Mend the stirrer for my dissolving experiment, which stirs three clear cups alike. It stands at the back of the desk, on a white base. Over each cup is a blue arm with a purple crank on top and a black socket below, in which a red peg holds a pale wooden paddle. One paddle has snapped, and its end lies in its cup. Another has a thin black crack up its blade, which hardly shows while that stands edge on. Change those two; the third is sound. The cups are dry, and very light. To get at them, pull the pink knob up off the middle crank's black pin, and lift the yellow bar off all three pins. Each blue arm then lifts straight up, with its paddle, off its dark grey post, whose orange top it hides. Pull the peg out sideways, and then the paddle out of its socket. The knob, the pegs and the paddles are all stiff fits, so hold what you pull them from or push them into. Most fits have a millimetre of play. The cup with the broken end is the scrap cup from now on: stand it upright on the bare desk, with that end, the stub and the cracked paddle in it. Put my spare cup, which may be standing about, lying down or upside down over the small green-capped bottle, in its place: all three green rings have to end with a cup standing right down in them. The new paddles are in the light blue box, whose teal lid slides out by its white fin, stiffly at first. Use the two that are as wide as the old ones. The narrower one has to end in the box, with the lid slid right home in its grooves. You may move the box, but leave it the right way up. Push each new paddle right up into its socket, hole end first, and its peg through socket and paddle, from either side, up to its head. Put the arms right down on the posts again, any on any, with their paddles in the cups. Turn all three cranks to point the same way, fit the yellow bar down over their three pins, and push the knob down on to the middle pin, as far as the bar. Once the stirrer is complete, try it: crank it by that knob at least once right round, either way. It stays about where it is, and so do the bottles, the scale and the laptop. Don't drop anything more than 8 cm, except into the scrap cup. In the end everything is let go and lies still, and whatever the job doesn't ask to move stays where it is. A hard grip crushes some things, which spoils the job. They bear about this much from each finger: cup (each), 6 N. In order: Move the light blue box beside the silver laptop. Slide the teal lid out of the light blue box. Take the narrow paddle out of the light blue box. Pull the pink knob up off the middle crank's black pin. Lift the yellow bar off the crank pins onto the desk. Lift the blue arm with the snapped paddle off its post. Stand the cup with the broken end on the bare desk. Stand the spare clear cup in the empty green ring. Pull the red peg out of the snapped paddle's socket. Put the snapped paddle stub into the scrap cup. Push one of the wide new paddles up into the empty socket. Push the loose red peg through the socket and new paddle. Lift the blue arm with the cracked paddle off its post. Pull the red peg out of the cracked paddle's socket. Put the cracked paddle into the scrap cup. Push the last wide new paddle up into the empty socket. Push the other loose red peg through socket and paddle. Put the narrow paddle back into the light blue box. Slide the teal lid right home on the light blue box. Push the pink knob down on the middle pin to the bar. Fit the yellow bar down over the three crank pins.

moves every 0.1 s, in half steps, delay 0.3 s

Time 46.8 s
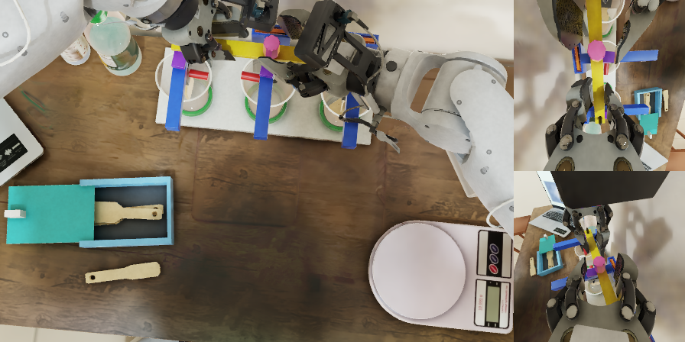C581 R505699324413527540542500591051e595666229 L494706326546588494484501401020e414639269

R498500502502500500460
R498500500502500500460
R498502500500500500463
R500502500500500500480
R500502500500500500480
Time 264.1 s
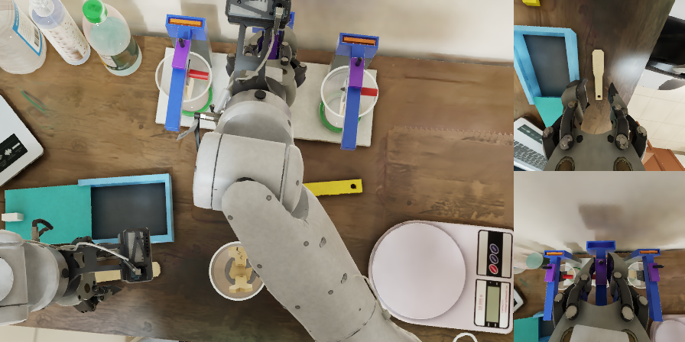C581 R507699324511557581599499487019e540693215 L449744253534594504511501401034e366645217

R498516498
R500514498
R500518498
R500520498
R500524498
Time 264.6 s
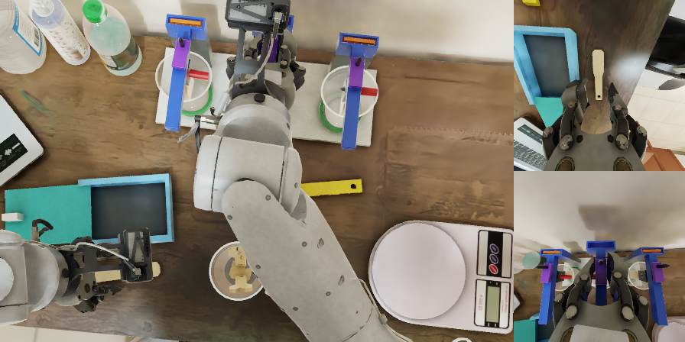C581 R507702324511557582599499487019e540693213 L449744253534594504511501401034e366645217

R500528496
R500532494494500500490
R500500500500500500490
R500500500
hold
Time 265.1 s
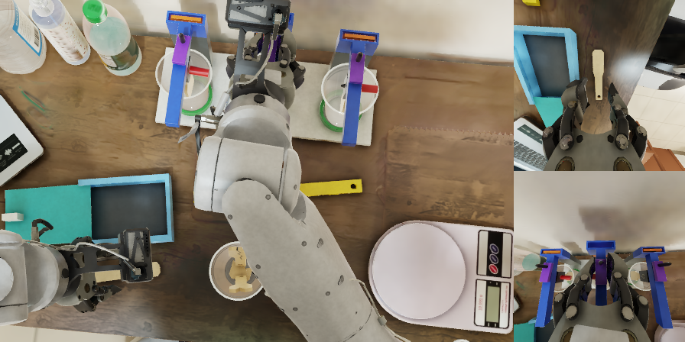C581 R507703325512555583599499486020e540694212 L449744253534594504511501401034e366645217

hold
hold
R500504498498500500490
R500508496496500498490
R500512496
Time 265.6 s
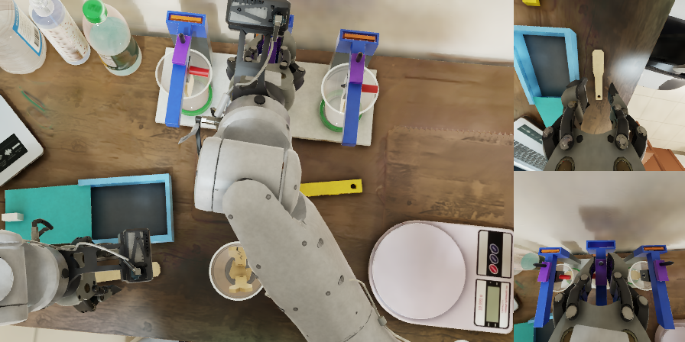C581 R507703325512556582599499486020e540694212 L449744253534594504511501401034e366645217

R500508498496500498490
R500510498
R500510500
R500510502
R500514500
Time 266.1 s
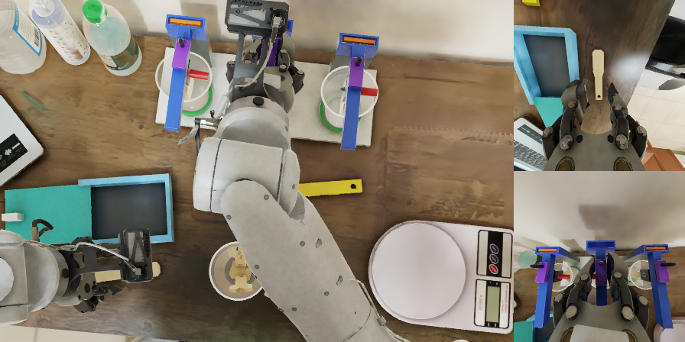C581 R507705324512558581599498486020e540694212 L449744253534594504511501401034e366645217

R500516500
R500518498
R500520498
R502520498
R502520496
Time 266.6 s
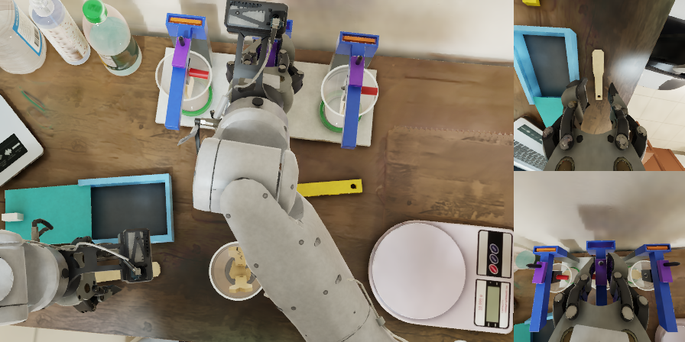C581 R507706324512557581599498486020e540694212 L449744253534594504511501401034e366645217

R502520498
R502518500
R502514498
R502510498
R500506500
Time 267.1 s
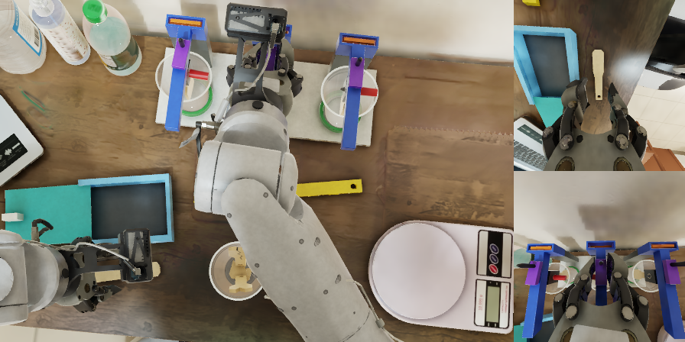C581 R507710324512558581599498487020e540694211 L449744253534594504511501401034e366645217

R500504500
hold
hold
hold
L498514500502500500500
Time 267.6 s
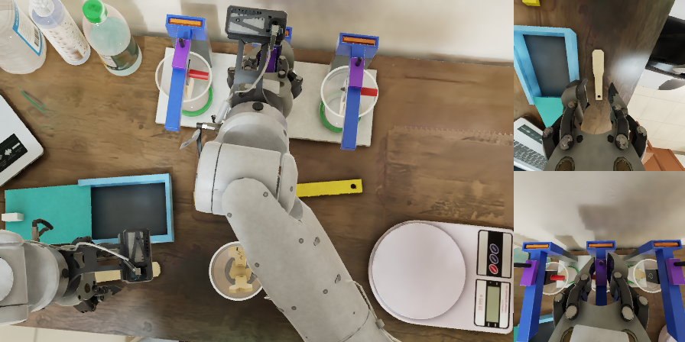C581 R507711324512558581599498486020e540694211 L449744253534594504511501401034e366646217

L498526500504498500500
L498528498
L500522498500498500488
L500518500500500500488
L498514500500500500492
L498512500
L498512502
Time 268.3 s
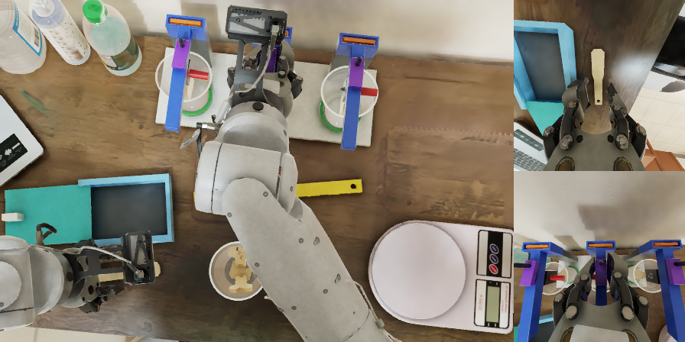C581 R507711324512558581599498486020e540694211 L449749252534594506512503401025e367648217

L500512502
L500510500
L500510500
L498506500
L496504500
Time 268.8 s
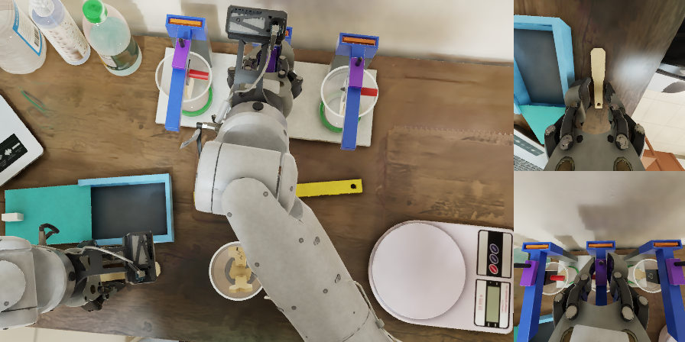C581 R507711324512558581599498486019e540694211 L449752252534594506512503401024e367650217

L494504500500500502486
L494504500500500502486
L494504500500500502491
L496502500500498502495
L496502502500498502495
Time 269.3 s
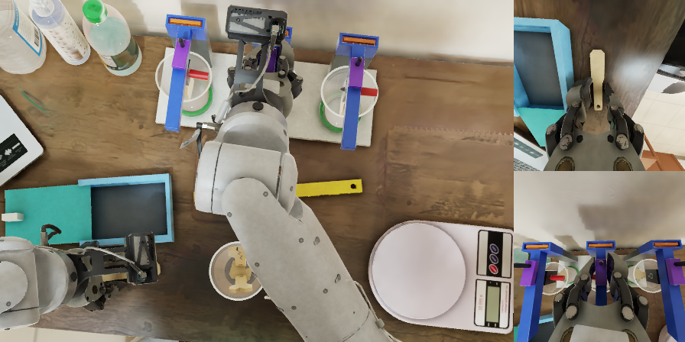C581 R507711324512558581599498486019e540694211 L449752252534594506512503401015e368651217

L496502500500500500495
L496504500500500500506
L496504500
L496502500
L496502500
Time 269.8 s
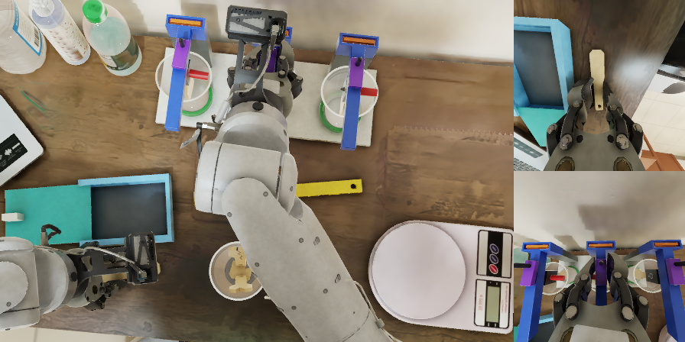C581 R507711324512558581599498486019e540694211 L449752252534594507512503401015e368651217

L496504500
L496504500
L496502500
L496502500
R500500500500500500518 L496494500
R500498500500500500518 L496486500496502502500
R500498500500500500514 L501460512498502496490
L508436531502502492490
L506444528504502494490
R500478498 L509458545505504490490
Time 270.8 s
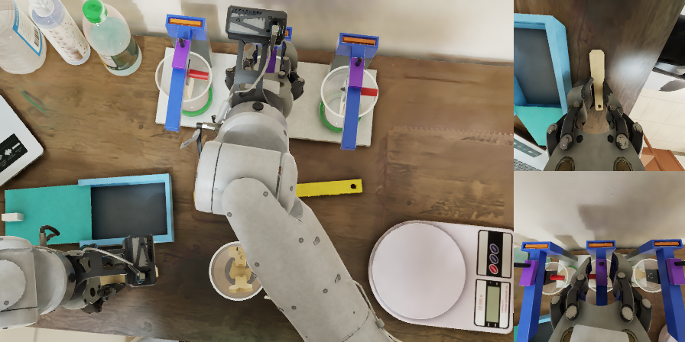C581 R507711324512558580599498486036e540694211 L449749252535594504511500401015e367649217

R500462494 L514466561503506486490
R498456496 L512470573505502486490
R498472498 L511480549502500492490
R498476500 L508488541502502494490
R498478498 L510490541502502492490
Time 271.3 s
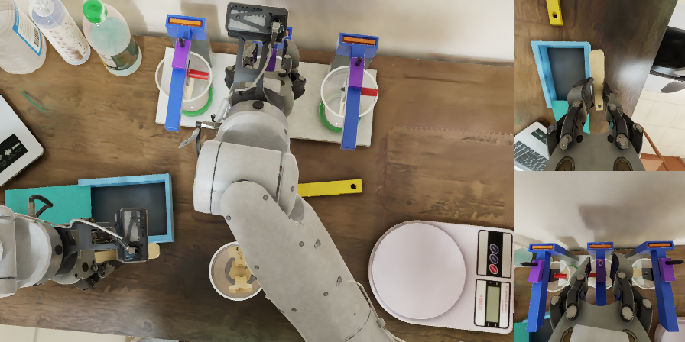C581 R507706323513558580599498486036e540694212 L452739263544590504507501400015e366645219

R498476498 L508492543502500492490
R498480498 L508494535502500494490
R498484500 L506494528502500496490
R498488500 L507492522502502496490
R500490500 L507494520
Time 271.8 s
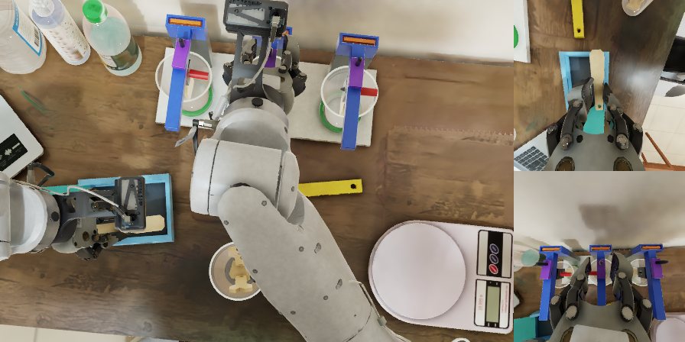C581 R507701322513558580599498486036e540693213 L453738271548588504506501400015e368648221

R500492498 L505494518502500496490
R500492498 L503494516
R500492500 L503496518502500496490
R500490500 L505494518e504512498
R500492500e490500495 L501494512
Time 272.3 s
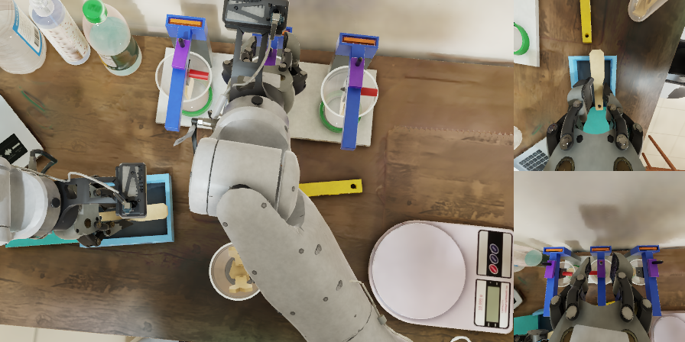C581 R507699322512558580599498486036e539693214 L454737274550586503505501400015e369650222

Re490502493 L502496506
hold
hold
hold
hold
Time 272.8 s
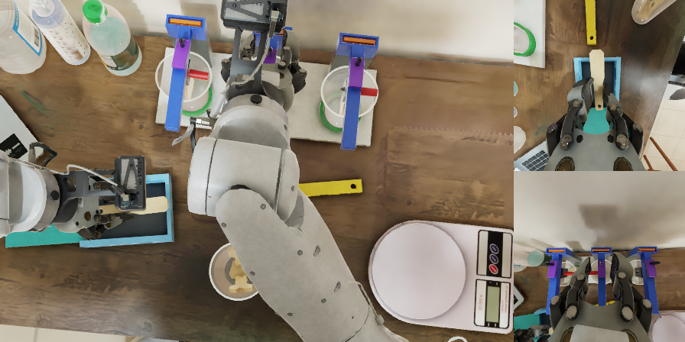C581 R506697322512558581599498487036e538693214 L455737276552585504505501400015e370652223

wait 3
L500518500
L498536500500502502490
L498546494498504502490
L498544494
L498528496
L492514496
L488508497
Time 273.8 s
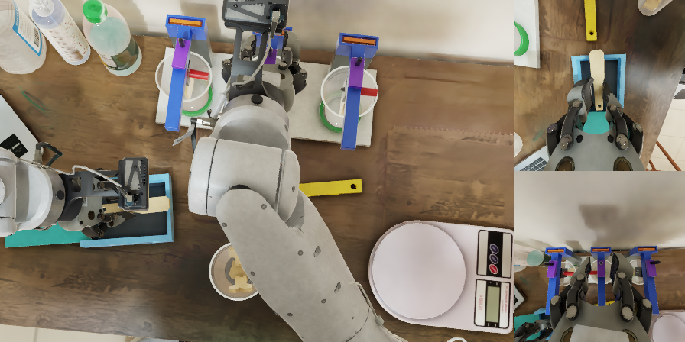C581 R506697322512558581599498486036e538693213 L455744277551586504503502400015e371655223

L482508495
L480508495500502502490
L486512497499502510490
L494516498499500514490
L506512498499500512490
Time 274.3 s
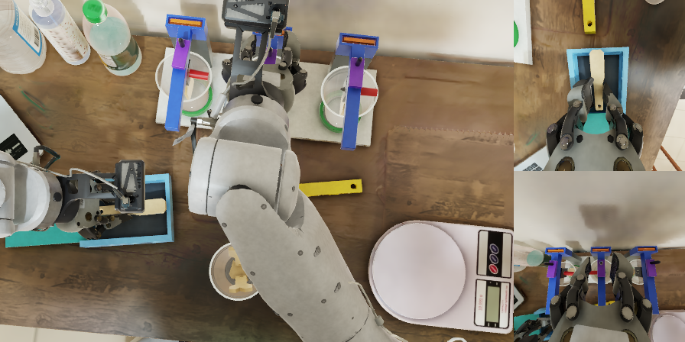C581 R506697322512558581599498486036e538693213 L452746277551586503503502400015e372656223

L506510498499500512490
L506508498499500510490
L506508498499500510490
L504508498499500512490
L506508498499502510490
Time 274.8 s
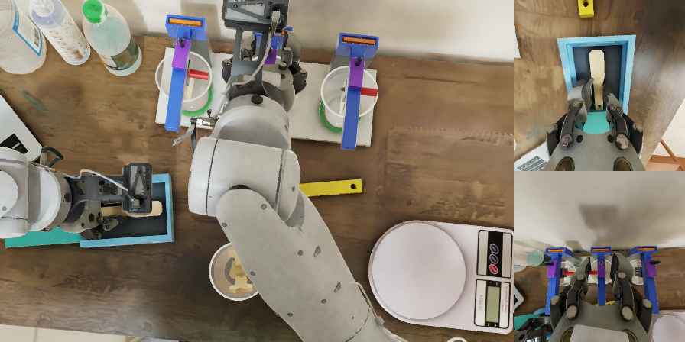C581 R506697322512558581599498486036e538693213 L450750276540592503503502400015e373658224

L506504498
hold
L500500500500500500516
L500500500500500500516
L500500500500500500512
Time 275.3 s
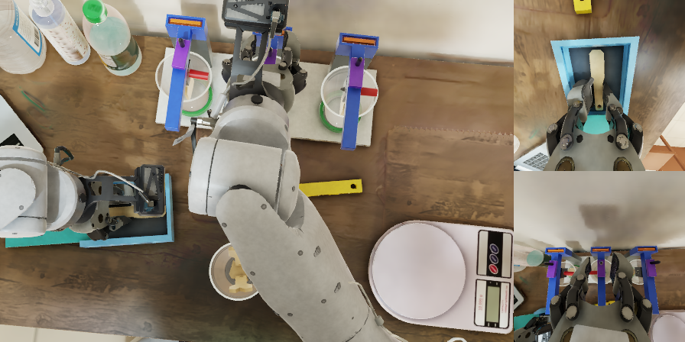C581 R506697322512558581599498486036e538693213 L451751276533594502502502400015e375660226

hold
hold
hold
hold
hold
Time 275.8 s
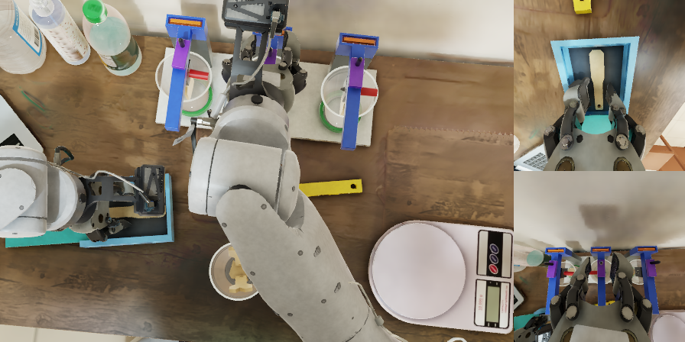C581 R506697322512558581599498486036e538693213 L451751276533594502502502400028e375659226

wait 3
R481494487500486498540 L496470500
R463488474498474496540 L494440500500498498500
R467492474496476496540 L496440506
R469492474498476494540 L468460502503500490506
R464492470498472494540 L444472499501500482506
R468494472496476496525 L432484498501498488505
R472496472496478496509 L434492496501498488500
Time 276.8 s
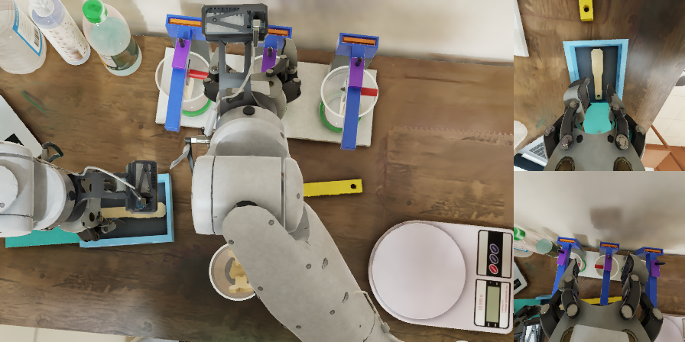C581 R500695318500559581600494504096e541694212 L450741276539592502502502400030e371653224

R468498468498474494500 L430492494501500484500
R470498468498474494500 L426494496499498486500
R472504466496474496500 L426498496499498486500
R470506464496474496500e505506486 L424500494501498484500
R474508464496476494500e503506484 L424502492499498486500
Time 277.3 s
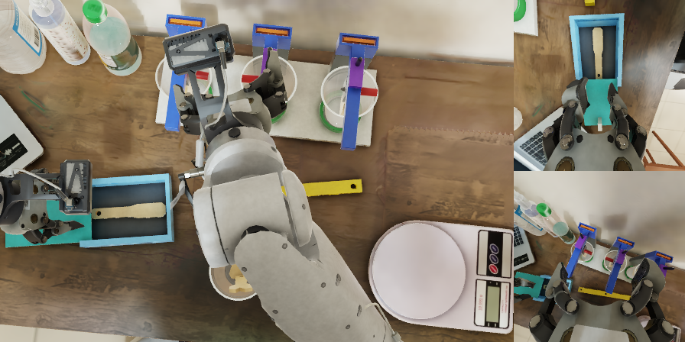C581 R491694310484561577596490528120e544695211 L433737275552585503504502400033e364639218

R474512462496474496500 L426506492499498486500
R474514460496472496500 L426506494499498484500
R478518463496476496500 L426508492499498486500
R477526455496472496500 L458508496498498494500
R473534444496464496500 L488508497
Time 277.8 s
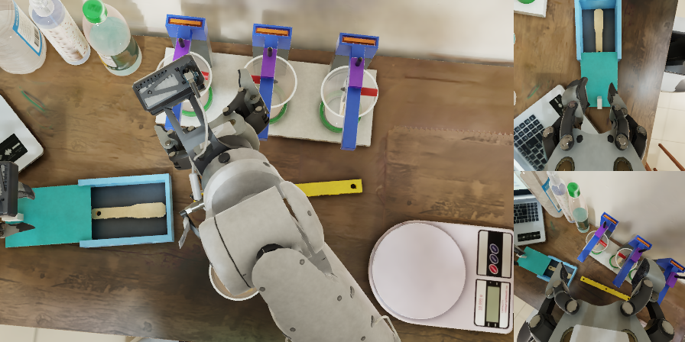C581 R484695301468564570585488551120e547696208 L416736275566575505505502400033e363633216

R477544443494462496500 L502502496
R481550447494462496500
R492534467496478496500
R494540472494480496500
R482550461494468498500
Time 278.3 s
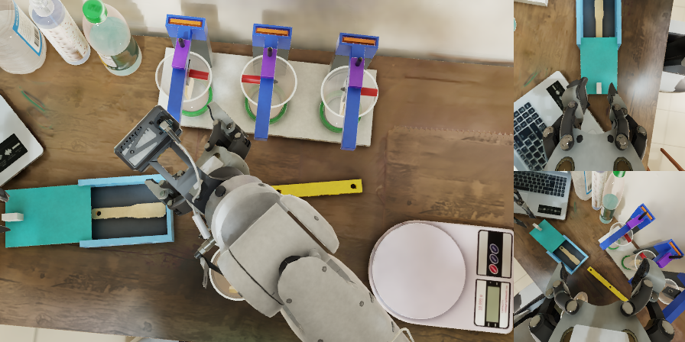C581 R477703288450567554565488575120e554698205 L410737274568573505506502400033e363633216

R492542473496478498500
R491546477494478496500
R482558469492468498500
R491544481496480498500e525492516
R491544487496478496500e519490523
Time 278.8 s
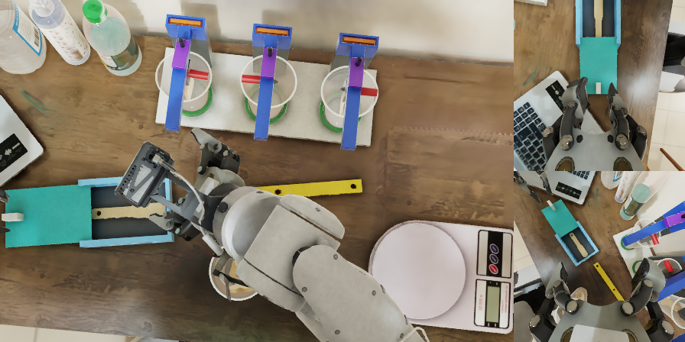C581 R474712281440570539546490588120e560698204 L410737274568573505506502400033e363633216

R481556483494466496500
R490544491494480498500
R490540497494482498500
R482542495496474498500
R484542499496478498500
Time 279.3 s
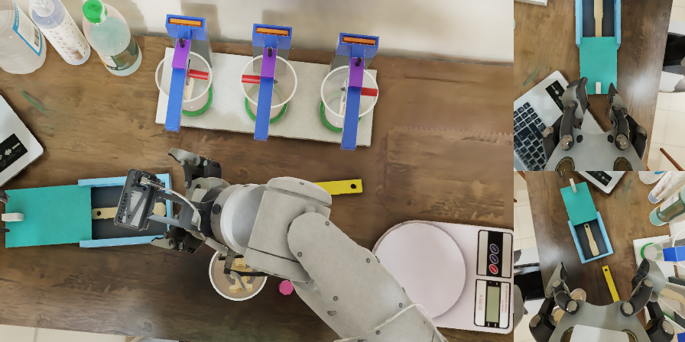C581 R470725277434572522525494597120e562696208 L410737274568573505506502400033e363633216

R490524499496488498500
R490520501496490498500
R488520499498488500500
R490520499498490498500
R494518502498490498500e506484530
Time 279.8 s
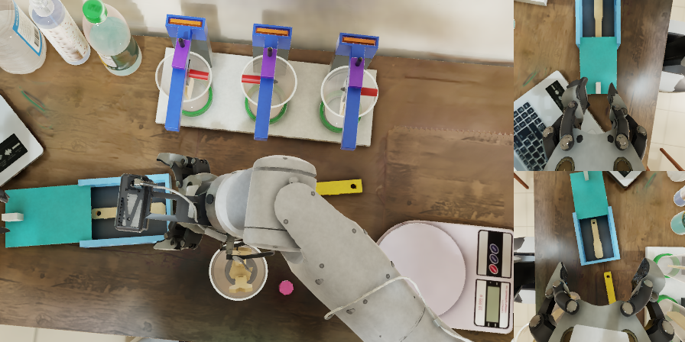C581 R466733276432573508508497600120e561694213 L410737274568573505505502400033e363633216

R492514502498492500500e512482533
R502516504500494496500
R500514502500494498500
R498510502498494498500
R496510502498494498500e506484526
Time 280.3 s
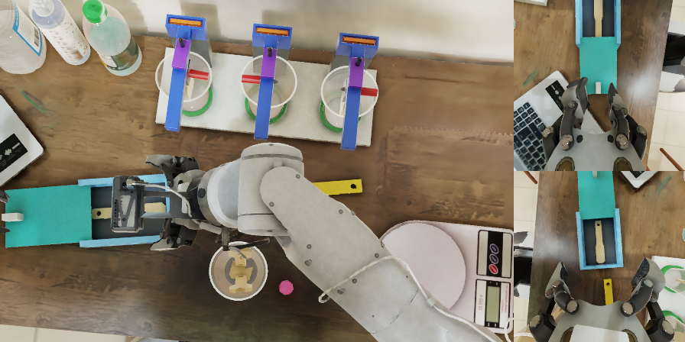C581 R464737276432574501500499600120e561691219 L410737274568573505505502400033e363633216

R496508502e510482527
R506508504
R506504502
hold
hold
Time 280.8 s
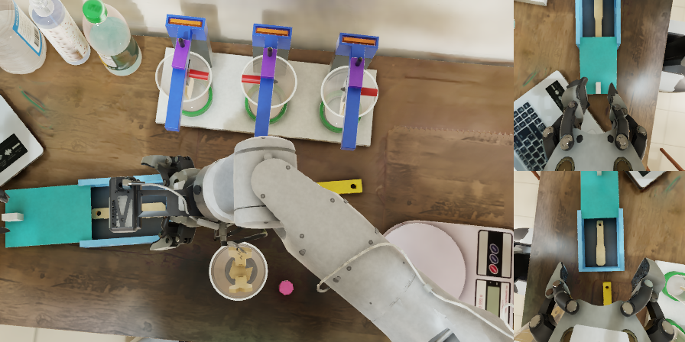C581 R463738276432574498496499600120e561689223 L410737274568573505505502400033e363634216

R502518500500498500500 L500512500
R502532498500496500500 L500526502500500504500
R502538498 L502532502
R498532498e501490514 L502528502
R498528496e505488516 L500524502
R504524500 L500520502
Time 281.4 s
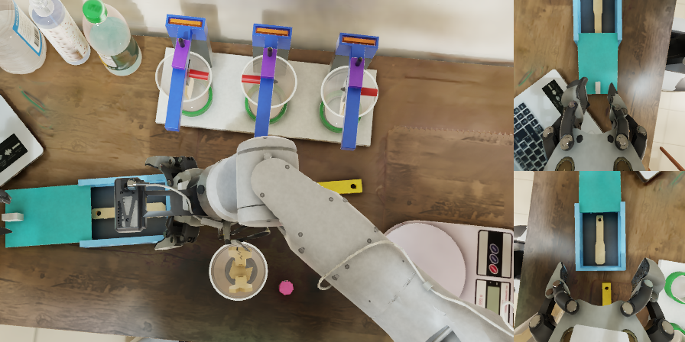C581 R463743276433574497495499600120e562688223 L410741274567574504505501400033e363636216

R504518502 L500516504
R502512502 L502510504
R498504500 L502504504
Re503492510
R498500500500498500460e503492510 L500502502502500500466
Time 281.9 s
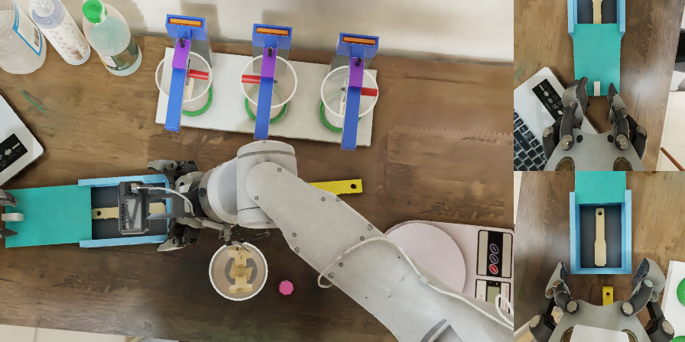C581 R463749276433574497495500600120e562687225 L410746274567574504505501400033e364640216

R502502502500498498460 L500500502502500500466
R502502500500500498460 L500500500500500500479
R502502500500500500460 L500500500500500500490
R500502500500500500460 L500500500500500500490
L500500500500500500490
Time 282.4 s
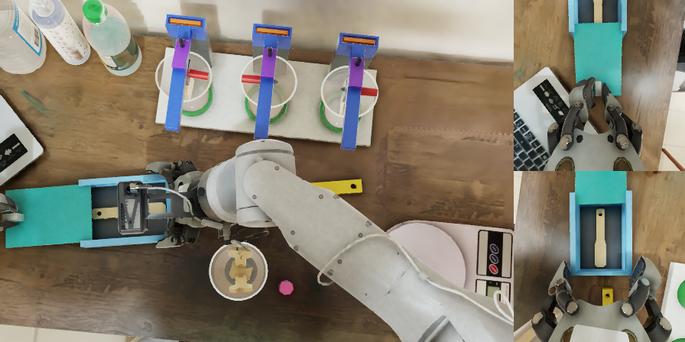C581 R463748276433574496494500600111e562686226 L410746274567574505505502400010e364640216

L500496500500500504490
L500492500500500508490
L500492500
L502492500500500504490
Re509488513 L502490500500500508490
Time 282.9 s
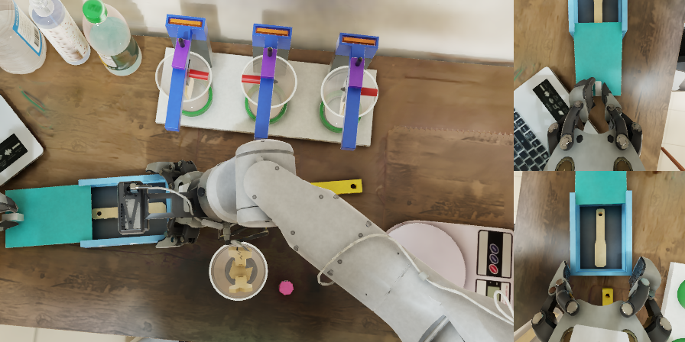C581 R463748276432574496494500600111e562686226 L410745274564576505505502400010e364639216

Re509488515 L502490500
L502494500
hold
hold
hold
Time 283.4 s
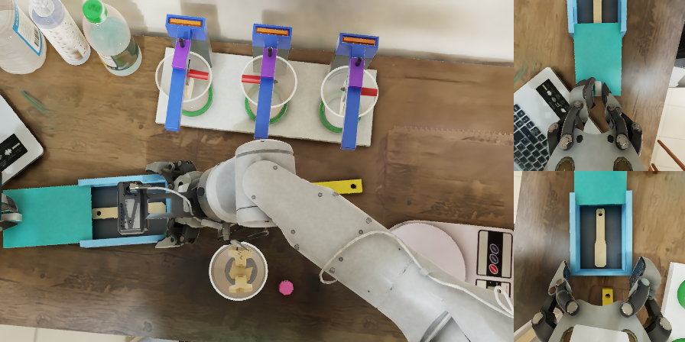C581 R463748276433574496494500600111e563685228 L410744274561579504505502400010e363636216

L508498500
L514498501
L516498503
L518498503
L520498501
L520498503
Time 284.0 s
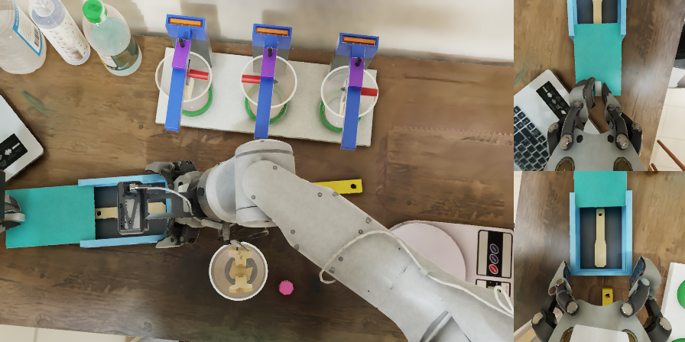C581 R463748276433574496494500600111e563685228 L412744274561579504505501400010e363636216

L534500504
L548500505
L554498505
L554496505
L554496505
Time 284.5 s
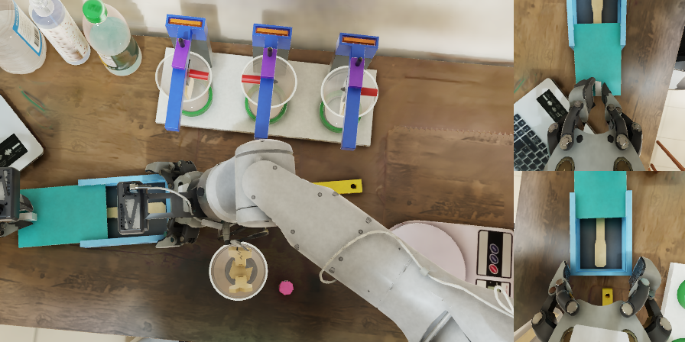C581 R463748276433574496494500600111e563685228 L419744274561579504505501400010e364638216

L554498505
L552498505
L548498505
L536496502
L528498502
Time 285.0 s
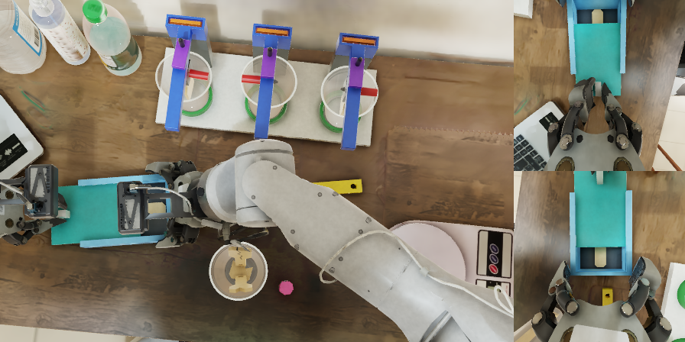C581 R463748276433574496494500600111e563685228 L431744275560580504505501400010e365642217

L526498502
L526498502
L516498501
L516498501
L520498501
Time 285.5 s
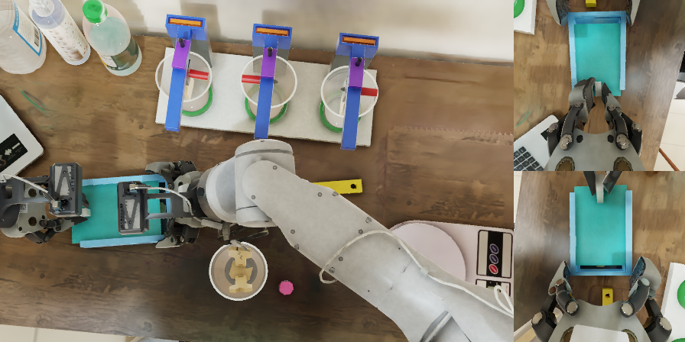C581 R463748276433574496494500600111e563685228 L437744276560580505505502400010e366645218

L524496501
L528496502
L532496502
L532494502500498494490
L530492502500498494490e502500508
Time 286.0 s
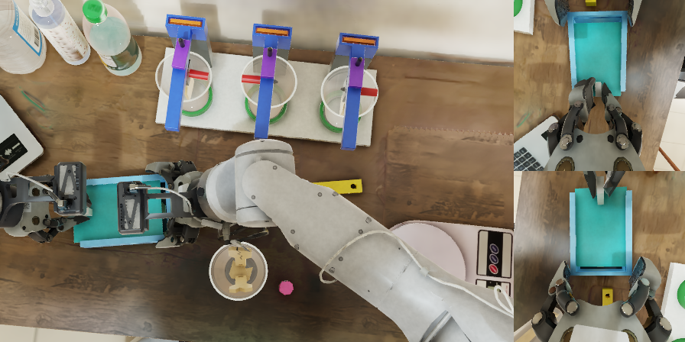C581 R463748276433574496494500600111e563685228 L437744276559581504505501400010e366645218

L528492502502500492490e502500508
L528492502502500492490
L526492500500500492490
L526492500500500492490
L526492502500500492490
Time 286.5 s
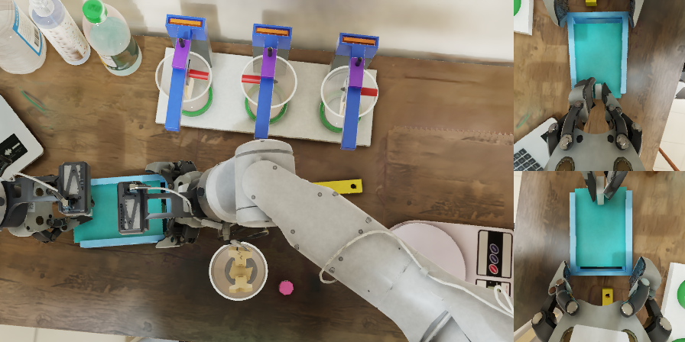C581 R463748276433574496494500600111e563685228 L438745276558581504506501400010e366645219

L526492502500500492490
L526492502500500494490
L530488500500500494490
L536486498502500492490
L540486498502500492490
L544486499500502492490
L542486498501502490490
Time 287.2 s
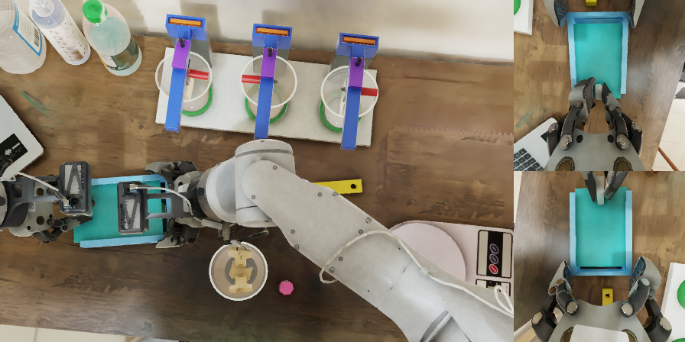C581 R463748276433574496494500600111e563685228 L438745276558581505506502400010e366645219

L546486499501500488490
L548486499501500488490
L548486499501502490490
L544486499501502490490
L542486498501500488490
